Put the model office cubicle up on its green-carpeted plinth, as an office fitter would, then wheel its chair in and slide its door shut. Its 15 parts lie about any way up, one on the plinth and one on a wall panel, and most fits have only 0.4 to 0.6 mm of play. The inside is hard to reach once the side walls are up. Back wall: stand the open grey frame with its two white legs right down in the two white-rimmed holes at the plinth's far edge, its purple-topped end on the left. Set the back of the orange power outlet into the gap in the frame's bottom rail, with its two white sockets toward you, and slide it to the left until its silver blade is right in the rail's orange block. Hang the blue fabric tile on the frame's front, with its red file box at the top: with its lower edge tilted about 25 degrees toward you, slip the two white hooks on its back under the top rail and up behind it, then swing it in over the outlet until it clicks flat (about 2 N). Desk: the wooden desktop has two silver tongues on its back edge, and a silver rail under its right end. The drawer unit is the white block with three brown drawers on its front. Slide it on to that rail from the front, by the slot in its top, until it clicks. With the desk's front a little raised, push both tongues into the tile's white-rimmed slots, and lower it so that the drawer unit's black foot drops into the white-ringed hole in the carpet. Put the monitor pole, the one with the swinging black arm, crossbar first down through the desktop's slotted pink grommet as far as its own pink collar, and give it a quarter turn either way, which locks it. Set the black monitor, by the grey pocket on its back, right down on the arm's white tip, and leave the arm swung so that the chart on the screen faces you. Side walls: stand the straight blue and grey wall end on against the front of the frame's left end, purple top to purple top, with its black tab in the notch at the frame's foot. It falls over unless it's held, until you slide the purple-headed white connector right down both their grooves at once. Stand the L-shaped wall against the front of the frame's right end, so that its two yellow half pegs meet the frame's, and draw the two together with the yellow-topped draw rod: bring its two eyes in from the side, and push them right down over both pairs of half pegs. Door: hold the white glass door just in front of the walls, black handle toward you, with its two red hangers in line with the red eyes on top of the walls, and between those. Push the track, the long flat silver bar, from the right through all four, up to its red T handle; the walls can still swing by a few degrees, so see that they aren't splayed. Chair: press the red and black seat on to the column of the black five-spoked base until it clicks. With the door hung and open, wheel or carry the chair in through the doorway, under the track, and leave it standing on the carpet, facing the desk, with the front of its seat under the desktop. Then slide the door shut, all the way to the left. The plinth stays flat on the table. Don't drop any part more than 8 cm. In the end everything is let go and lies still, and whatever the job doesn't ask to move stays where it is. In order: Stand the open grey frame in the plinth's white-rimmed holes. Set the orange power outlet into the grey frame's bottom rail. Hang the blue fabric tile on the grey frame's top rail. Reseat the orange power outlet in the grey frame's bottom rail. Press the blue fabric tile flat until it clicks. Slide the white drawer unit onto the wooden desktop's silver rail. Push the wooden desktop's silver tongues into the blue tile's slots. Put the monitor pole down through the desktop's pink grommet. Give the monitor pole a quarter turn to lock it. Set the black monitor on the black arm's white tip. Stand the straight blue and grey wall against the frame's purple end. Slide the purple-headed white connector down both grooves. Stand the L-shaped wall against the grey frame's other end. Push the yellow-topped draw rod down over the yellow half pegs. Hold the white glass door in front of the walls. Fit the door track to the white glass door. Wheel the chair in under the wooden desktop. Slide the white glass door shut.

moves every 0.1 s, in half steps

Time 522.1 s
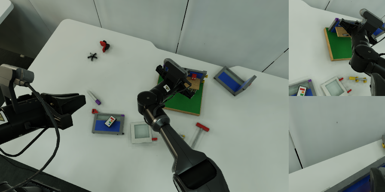C566 R541653342567532567570503429009 L465593289562557554579454458014

hold
hold
R501496502500500500515
R503494501502500499515
R503494501502488499511
R503486503503478497500
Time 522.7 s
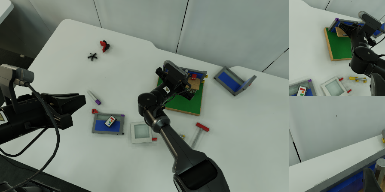C566 R541656341565535568572502431023 L465593289562557554579454458014

R502480506506470498500
R501470510508466498500
R501464510510464497500
R499466511510464497500
R499468511508474498500
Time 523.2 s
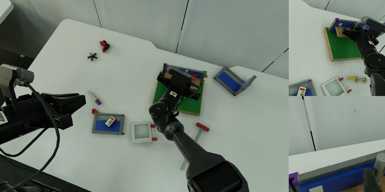C566 R541657341547535581586503449023 L465593289562557554579454458014

R499468509508486498500
R498468507508494498500
R497470505508498498500
R497470505506498498500
R497470505505498496500
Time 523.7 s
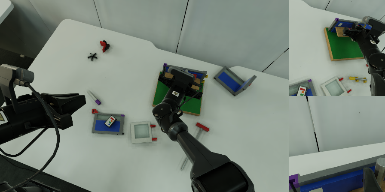C566 R541656342545534583587504451023 L465593289562557554579454458014

R499474504505498496500
R499484503
R500492500
hold
hold
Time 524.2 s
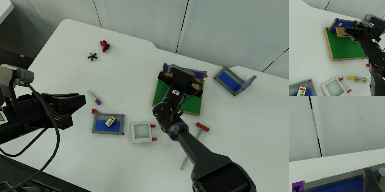C566 R541653342544533584588504453023 L465593289562557554579454458014

hold
R502498499500500500477
R500498500500500500477
R500500500500500500491
R500500500500500500491
R500500500500500500491
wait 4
R498500501500514500491
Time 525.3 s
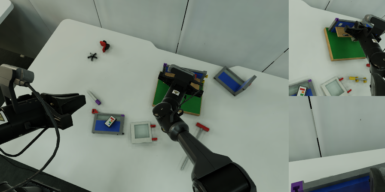C566 R541653342545532583588504452010 L465593289562557554579454458014

R497500499500526500491
R497502499498534501491
R497502497498538501491
R497502497498526501491
R497502497498512501491
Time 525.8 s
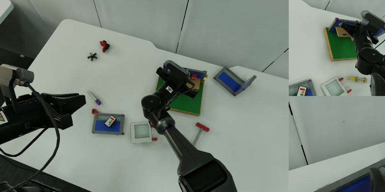C566 R541653342561532573576503435010 L465593289562557554579454458014

hold
hold
hold
hold
hold
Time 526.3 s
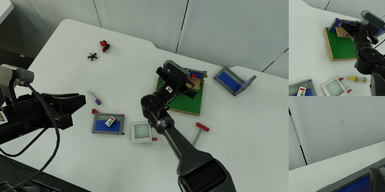C566 R541653342562532572575503434010 L465593289562557554579454458014

hold
R498500501500500500514 L503518510490496501540
R498500501500500500511 L506536519479492500540
R488496489500500500507 L508550525471488501537
R480496477 L510552524466486500517
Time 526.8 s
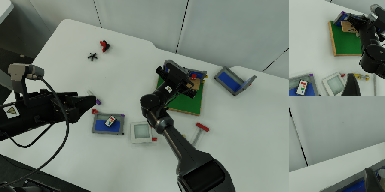C566 R540652342562532572575503434020 L466599292559563551581452467062

R474490472501498502500 L509552522466486498506
R474480471 L509550522466486498500
R484466482506494505500 L509548520468486500500
R492456494508492506500 L510546518468484500500
R501440508513488508500 L507546517468484500500
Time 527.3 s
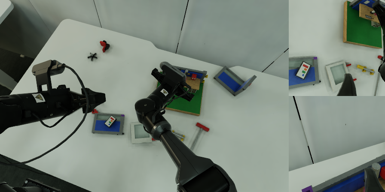C566 R536646338559531574577506436020 L467611297553575540584447488065

R502426520518482509500 L505546515470484499500
R504438520514484506500 L504532511479488500500
R509436516514482506500 L505526509481490500500
R513432515514480506500 L504526507481490500500
R511422513515478508500 L502530508479490500500
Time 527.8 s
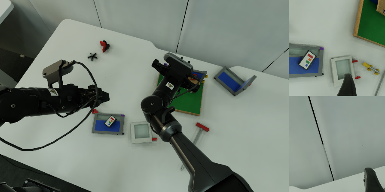C566 R535631341548525584584516448020 L468620299548581533585448504065

R508444512511484507500 L502520506485492499500
R508442504510482505500 L502518506485492499500
R508438499510480505500 L504522505483490499500
R508426498511476507500 L504530505479488500500
R506446500508482506500 L503520503485492499500
